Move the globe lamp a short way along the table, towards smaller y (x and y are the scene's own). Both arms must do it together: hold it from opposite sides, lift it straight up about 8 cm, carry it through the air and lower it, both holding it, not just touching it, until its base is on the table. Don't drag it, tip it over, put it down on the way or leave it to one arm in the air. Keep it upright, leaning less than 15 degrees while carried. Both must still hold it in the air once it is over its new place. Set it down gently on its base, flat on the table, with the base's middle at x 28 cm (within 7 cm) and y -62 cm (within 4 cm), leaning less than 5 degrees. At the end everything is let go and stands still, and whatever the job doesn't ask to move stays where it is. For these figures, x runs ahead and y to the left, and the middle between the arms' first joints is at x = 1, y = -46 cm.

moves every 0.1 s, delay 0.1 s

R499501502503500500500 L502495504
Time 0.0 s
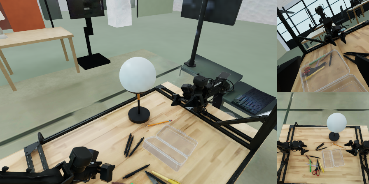C535 R555629407425498434441546566080 L468670350553560559415535540080

R497501503505501500500 L503490507501501499500
R494504506510501501500 L507481516503503498500
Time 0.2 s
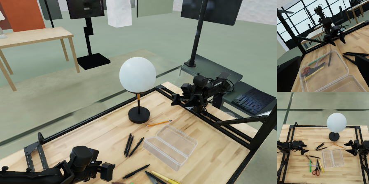C535 R554629407425500434441544568080 L469668352553560560415535540080

R491507509513500501500 L509476522504505498500
R486509516517500501500 L513473534506506497500
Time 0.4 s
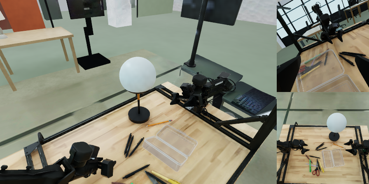C535 R552630409424505436442537572080 L471664356556557560417536543080

R482511521520500501500 L515475541507506497500
R476514531520499500500 L516477551510507496500
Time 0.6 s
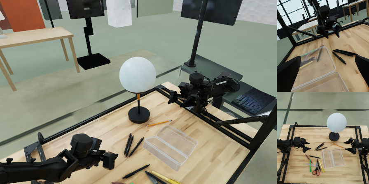C535 R549632414424514437442527577080 L473659364560554560420536548080

R473518538518498500500 L517480556512508497500
R472518543513498501500 L515485560513508497500
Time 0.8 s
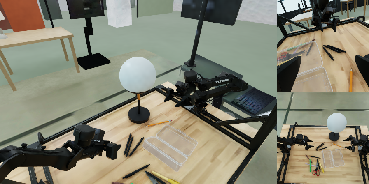C535 R544635421425522438440517578080 L477655375564547560424534555080

R473518544510498502500 L514489562514508498500
R475518545506498502500 L510496563515508498500
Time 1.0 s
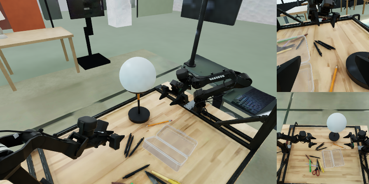C535 R538639430425526439440511579080 L480653388568541560427530562080

R476518545503498504500 L508500563516508499500
R479516543501499506500 L505506558517507500500
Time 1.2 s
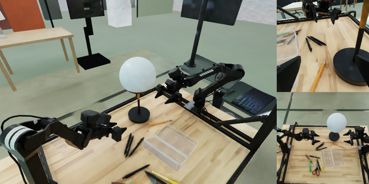C535 R533643439425527439439509579080 L482654401572534560432524569080

R481515541500500506500 L503509554517506500500
R486513535499501506500 L500513544515505501500
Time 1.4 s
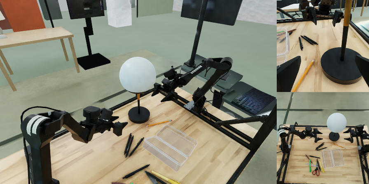C535 R529646447425523439438507578080 L482656412575527561435516574080

R488511531499502507500 L499515537514505502500
R492509522499501505500 L497513525511504502500
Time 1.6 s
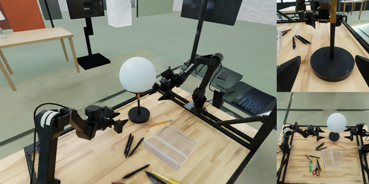C535 R527649453423519439439504579080 L482659419577522560437508577080

R495506516499501504500 L498509517508503501500
R498503507 L499505508504501500500
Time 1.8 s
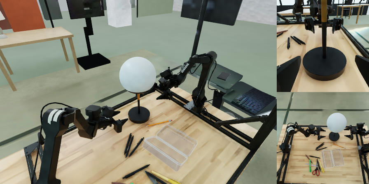C535 R526650456422517440439503579080 L482661423578519560439503579080

R500502502 L500503503
hold
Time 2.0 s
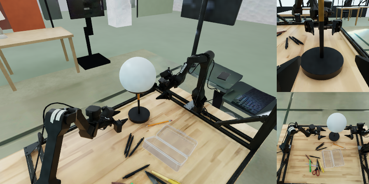C535 R525650457421516440440502580080 L482661424578518560439502579080

hold
hold
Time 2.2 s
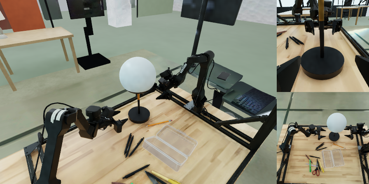C535 R526650457422516440440503580080 L482662424578518560439502579080

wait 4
R493499493 L507499504
R486499486 L515500509
R476498476 L527498517
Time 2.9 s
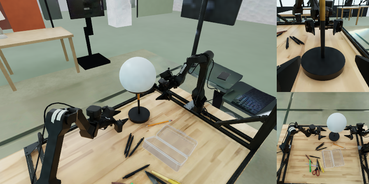C535 R523650454422516440439503580080 L484661425578518560439501579080

R469498470 L534498523
R465498468 L537497526
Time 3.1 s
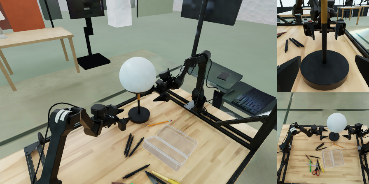C535 R517650448422516440439503579080 L491661430578518560439501579080

R465498470 L536498525
R470499475 L530499521
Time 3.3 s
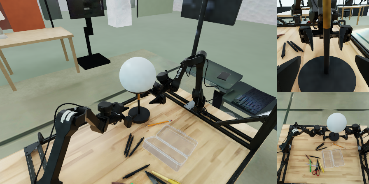C535 R510650442422516440439503579080 L498661435578518560439501579080

R474499480 L524498518
R482499487 L517499513
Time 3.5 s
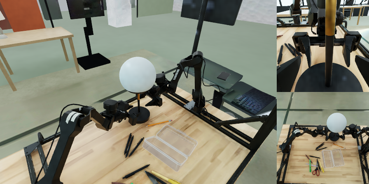C535 R505650438422517440439502579080 L503662438578518559439501579080

R487499491 L512499510
R494499496 L506500504
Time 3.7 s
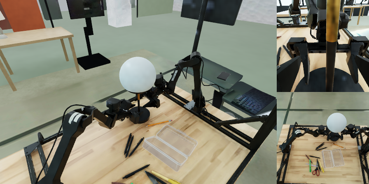C535 R503650436422517440439502579080 L506662441578519560439501579080

R497499499 L502499501
hold
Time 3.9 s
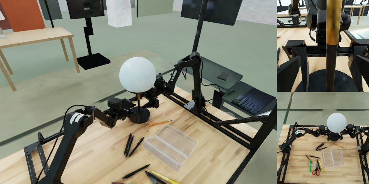C535 R502650436422517440439502579080 L506662441578519560439501579080

hold
hold
R499500501500500500480 L501500499500500500480
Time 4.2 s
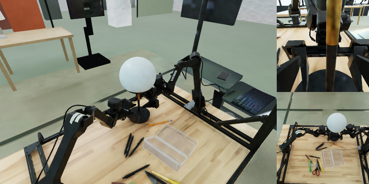C535 R502650436422517440439502579080 L506662441578519560439501579080

R498500502500500500480 L501500499500500500480
R499500502500500500460 L500500499500500500460
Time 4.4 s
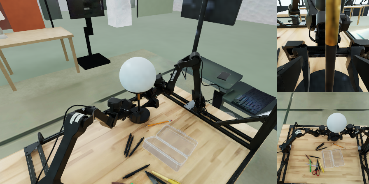C535 R501650436422517440439502580062 L506662441578519560439501579062

R500499500500500500460 L501499499500500500460
R500499500500500500460 L501500500500500500460
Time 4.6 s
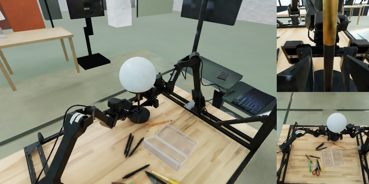C535 R501650436422517440440503580033 L506662441578519560439501579031

R500500500500500500467 L500500500500500500468
R500500500500500500480 L500499500500500500481
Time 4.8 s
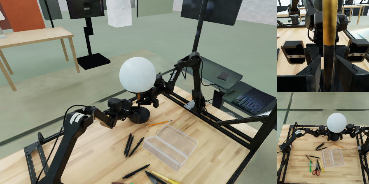C535 R501650436422517440439503580013 L507662440578519559439501580013

R500500500500500500488 L500499500500500500488
R500500500500500500488 L500500500500500500487
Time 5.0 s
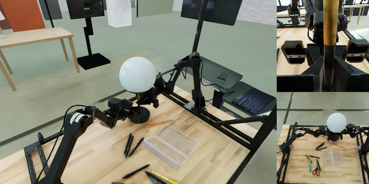C535 R501650436422517440439503580013 L507662440578519559439501579013

R500500500500500500488 L500500500500500500487
R500495500 L500495500
R500490500 L500490500
R500481500 L500482500
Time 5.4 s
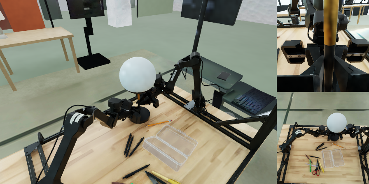C535 R502650436422518440440504580013 L507661440578520559439503580013

R499473500 L500472501
R499466501 L500467501
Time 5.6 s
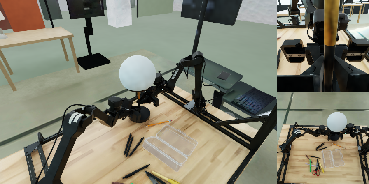C535 R502645436422519440440504580013 L507657440578520559439503580013

R499464500 L500465501
R499465500 L500465501
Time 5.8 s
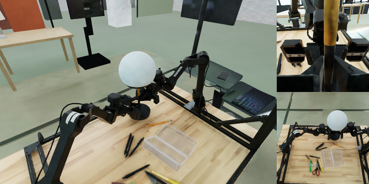C535 R501639436422519440440504580013 L507651440578520559439503579013

R500468500 L500467501
R500474500 L500473501
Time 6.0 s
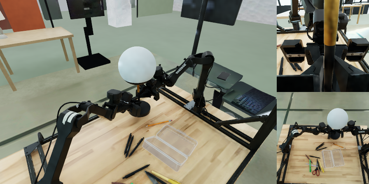C535 R501634437422519440440504580013 L507646440578520559439503579013

R499480500 L500480501
R499488500 L500487501
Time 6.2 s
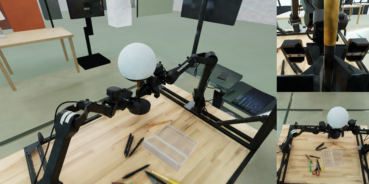C535 R501631437422519440440504580013 L507642440578521559439503579013

R499492500 L500492501
R500495499 L500494501
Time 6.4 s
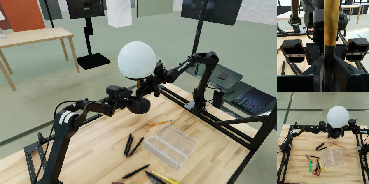C535 R501630437422519440440504580013 L507642441578521559439503579013

R500495499 L500494501
R500495500 L500495501
R499495500 L500495501
R499495499 L500494501
R500495499 L500495501
R500495500 L500496501
R501496505 L501496506
R502496509 L503496510
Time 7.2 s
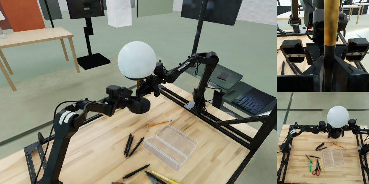C535 R501630438422519441440504580013 L507642441578521559439503579013

R503496516501499502490 L505497517
R505497521 L506496522502500500490
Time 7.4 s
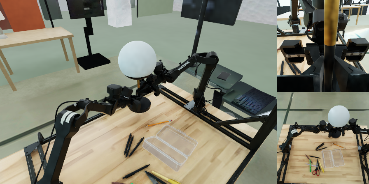C535 R502630441421518441441504580013 L507642444578520559439503579013

R505496524502500502490 L506496526
R505496524 L505496526502500501490
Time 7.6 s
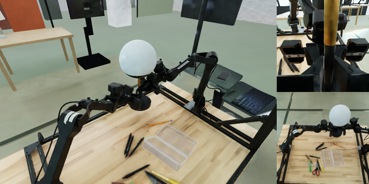C535 R503630446421518441441503581013 L508642450578520560439502579013

R504498518 L505497520
R503500513 L504500515
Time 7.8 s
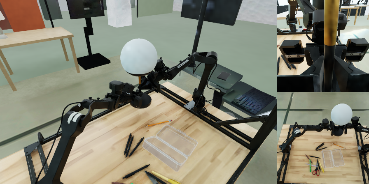C535 R504630450421518442441502581013 L509641454578520560439501579013

R502507506 L502508508
R500512501 L501513503
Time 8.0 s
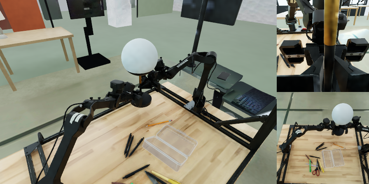C535 R504631452421518442441502581013 L510643456578520560439501579013

R500520498 L501522499
R500524498 L501526499
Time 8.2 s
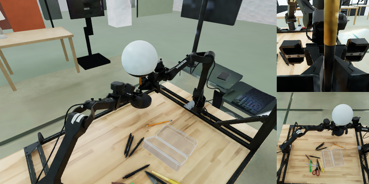C535 R504635452421518442441502581013 L510647456578520560439501579013

R501524498 L501526500
R500523499 L500524500
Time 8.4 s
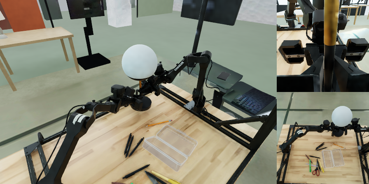C535 R504641452421518442441502581013 L510653456578520560439501579013

R500518499 L500519500
R500515499 L500517500
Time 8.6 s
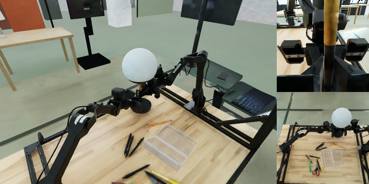C535 R504646452421518442441502581013 L510657456578520560439501579013

R500510499 L500512500
R500508499 L500510500
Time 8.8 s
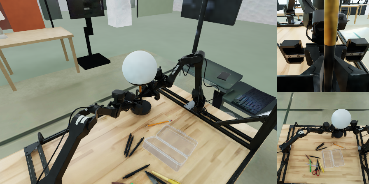C535 R505648452421518442441502581013 L510660456578520560439501579013

R500505499 L500507500
R500504499 L500506500
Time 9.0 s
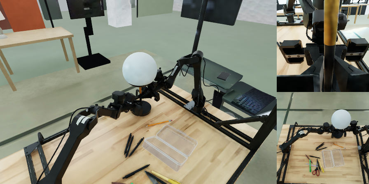C535 R505650452421518441441502581013 L510662456578520560439501579013

R500502499 L500505500
R500502499 L500505500
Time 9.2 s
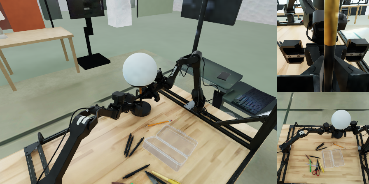C535 R505650452421517441440501580013 L510662456578519560439500579013

R500502499 L500504500
L501502499
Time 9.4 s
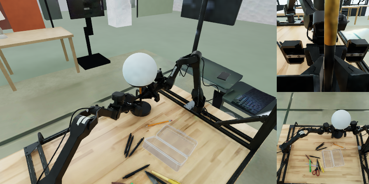C535 R505650452421517441440501580013 L510662456578519560439500580013

L500503500
L500503500
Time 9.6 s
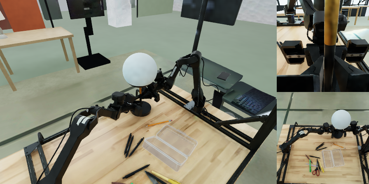C535 R505650452421517441440501580013 L510662456578519560439500580013

L500503500
L500503500
L500502500
L500502500
R500500499501499500520 L500502500500500500519
R500500499501499500520 L500502500500500500519
R500501499500500500516 L500502500500500500516
